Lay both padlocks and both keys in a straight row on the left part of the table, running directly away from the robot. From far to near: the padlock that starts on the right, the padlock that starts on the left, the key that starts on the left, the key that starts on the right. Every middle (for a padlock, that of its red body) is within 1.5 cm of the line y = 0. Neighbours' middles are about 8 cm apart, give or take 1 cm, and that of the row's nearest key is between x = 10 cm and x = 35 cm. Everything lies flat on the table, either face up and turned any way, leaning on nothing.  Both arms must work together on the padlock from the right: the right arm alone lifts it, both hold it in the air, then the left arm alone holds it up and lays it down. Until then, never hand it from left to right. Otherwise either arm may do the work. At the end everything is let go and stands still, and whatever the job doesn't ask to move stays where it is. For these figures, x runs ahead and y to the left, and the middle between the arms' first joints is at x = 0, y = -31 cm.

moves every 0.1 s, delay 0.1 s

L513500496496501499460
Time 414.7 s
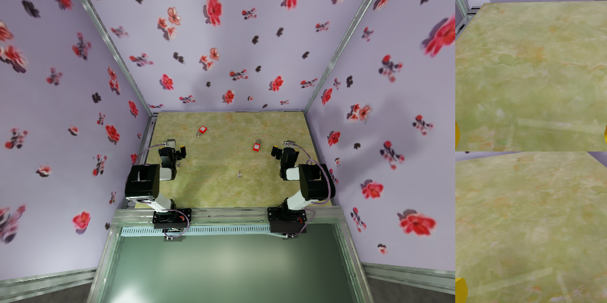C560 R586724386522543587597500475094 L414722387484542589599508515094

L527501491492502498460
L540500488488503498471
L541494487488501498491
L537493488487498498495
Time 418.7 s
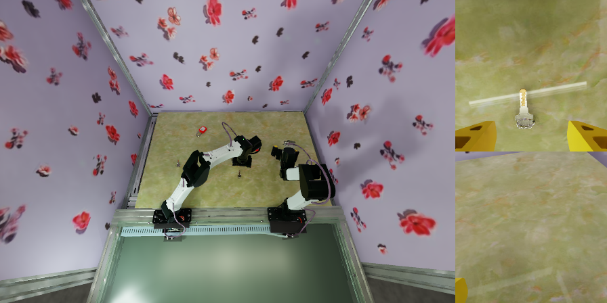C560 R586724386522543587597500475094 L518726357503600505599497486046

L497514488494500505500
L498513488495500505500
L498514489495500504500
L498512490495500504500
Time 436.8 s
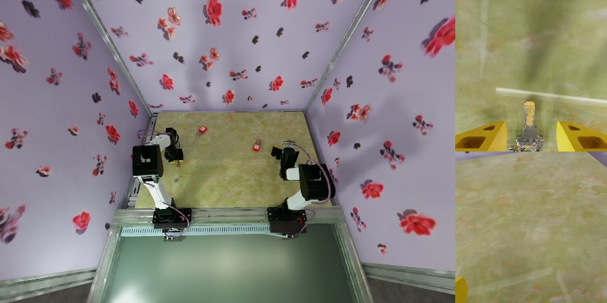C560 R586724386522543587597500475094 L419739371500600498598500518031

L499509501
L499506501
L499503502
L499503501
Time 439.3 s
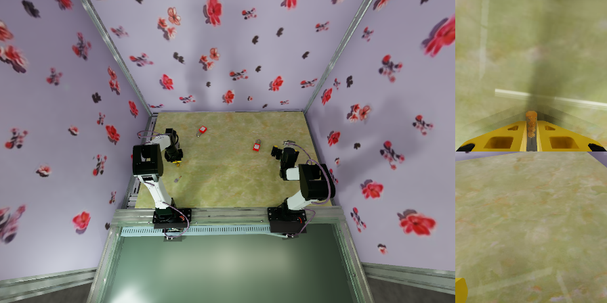C560 R586724386522543587597500475094 L419741371500600499598501519006

L501498500
L501498500
hold
hold
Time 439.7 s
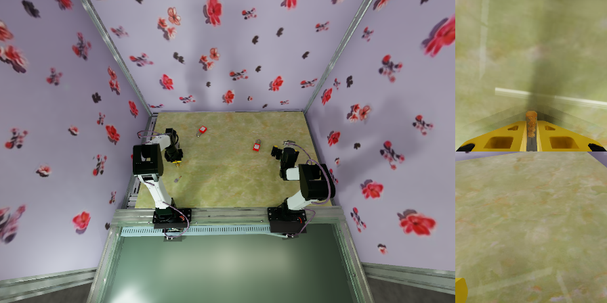C560 R586724386522543587597500475094 L419741371500600498598501519006

hold
hold
L501490500501496500494
L501482500501493500494
L501475497501485500494
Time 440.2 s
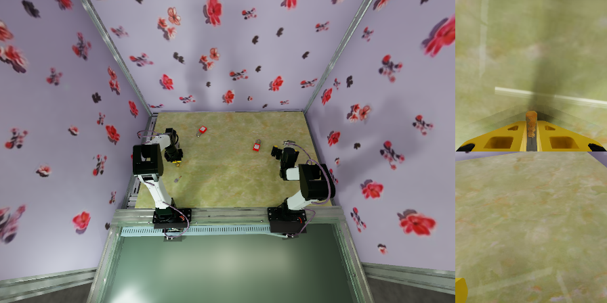C560 R586724386522543587597500475094 L419741371500600497598500519006

L501471494502478501494
L502474487502473501494
L502478483503471501494
L502486485503478501494
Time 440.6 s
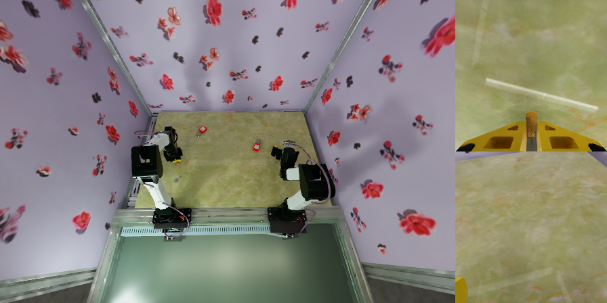C560 R586724386522543587597500475094 L419736370500600497593501536006

L502498483501480500494
L502506484500482500494
L502509487500483500494
L501505493503487501494
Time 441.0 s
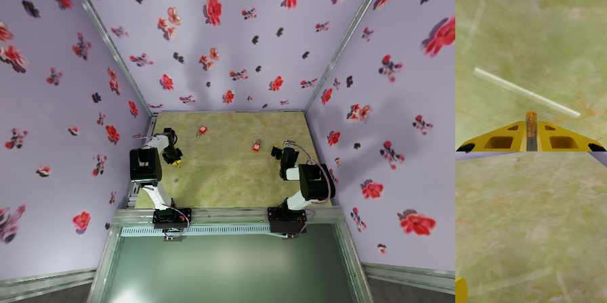C560 R586724386522543587597500475094 L419735365501600495586502552006

L500503499505491501494
L500504502505494501494
L500503503506495501494
L500505503506496501494
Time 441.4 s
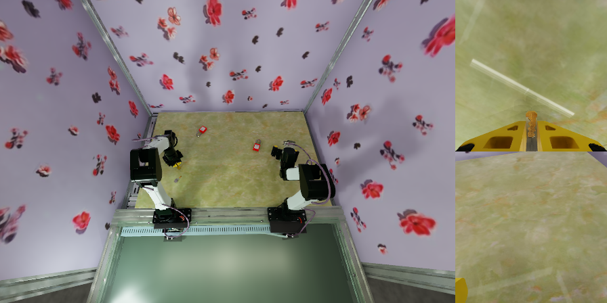C560 R586724386522543587597500475094 L419737364501600493582503557006

L500507502505497501494
L500506503505497501494
L500504503505497501494
L500503502504497501494
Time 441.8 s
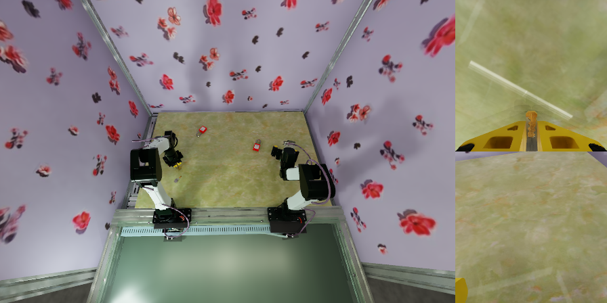C560 R586724386522543587597500475094 L419738364501600495582502558006

L500503501503497501494
L500502501503497501494
L500502501503498501494
L500501501503498501494
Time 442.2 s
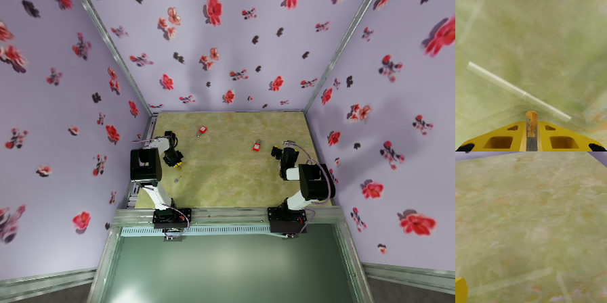C560 R586724386522543587597500475094 L419739364501600496581502558006

L500499501503499501494
L500497503
L500496503
L500496502
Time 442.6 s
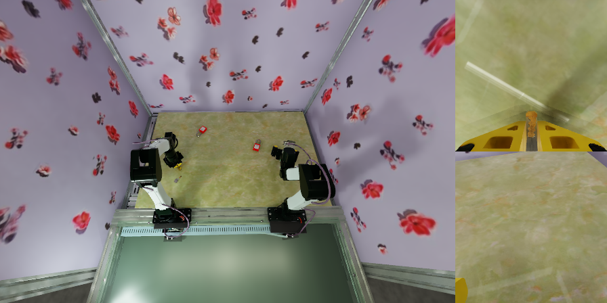C560 R586724386522543587597500475094 L419740364500600497580501560006

L500498501
hold
hold
hold
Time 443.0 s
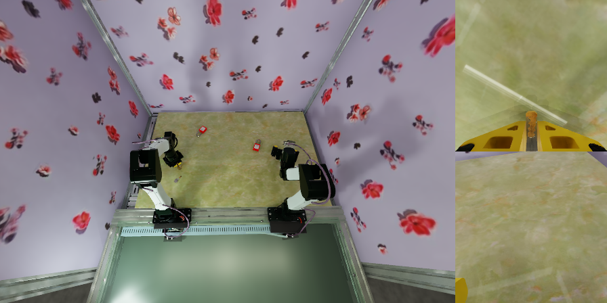C560 R586724386522543587597500475094 L419739365500600499580500560006

L500501499499500500516
L500501499499500500516
L500500499499500500513
hold
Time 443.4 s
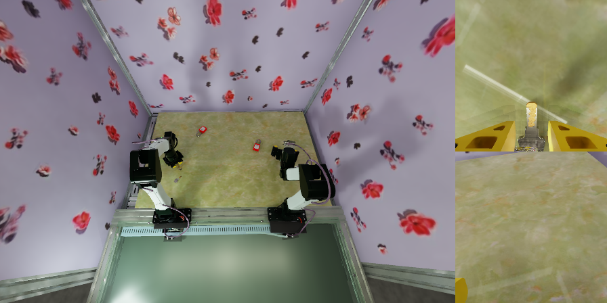C560 R586724386522543587597500475094 L419739365500600499580500560021

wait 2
L500489499
L500478500
L503469506501506501540
L506461515504512502540
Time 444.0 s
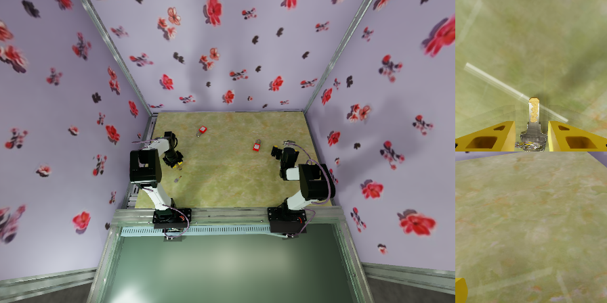C560 R586724386522543587597500475094 L419739364500600498580501560021

L511467524506518503529
L516476528505523504509
L518485532505526505505
L518491536504528506500
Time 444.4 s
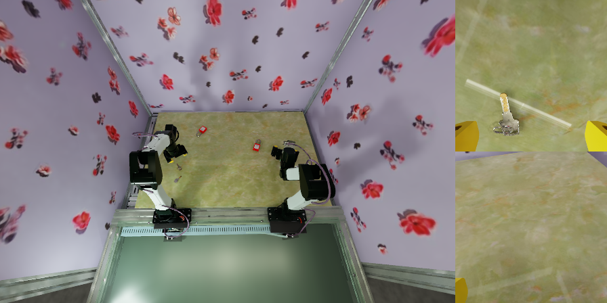C560 R586724386522543587597500475094 L423728373500600507587497549069

R488501498499501500476 L517498538504528506500
R476502496497501501476 L517501539504529506500
R464503493496502501487 L515501536505527505500
R462503492495505501500 L514499537506525505500
